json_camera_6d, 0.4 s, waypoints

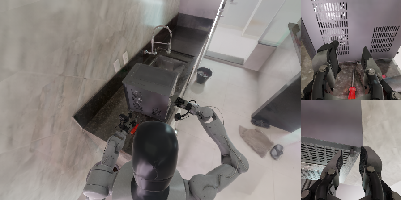R 154 -7 951, -86 -41 31, -12 -44 -89, 29. L -126 121 1037, 46 -73 51, 89 36 -28, 36. Camera 1101, 1 -62 -79
{"right": {"position": [0.154, -0.007, 0.951], "rotation": [-0.501, 0.800, -0.329, -0.117, -0.439, -0.891], "gripper": 0.029}, "left": {"position": [-0.126, 0.121, 1.037], "rotation": [-0.020, -0.583, -0.813, 0.889, 0.361, -0.280], "gripper": 0.036}}

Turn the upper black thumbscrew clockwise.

{"right": {"position": [0.151, -0.009, 0.953], "rotation": [-0.502, 0.799, -0.329, -0.116, -0.440, -0.890], "gripper": 0.028}, "left": {"position": [-0.126, 0.121, 1.037], "rotation": [-0.020, -0.582, -0.813, 0.889, 0.361, -0.280], "gripper": 0.036}}
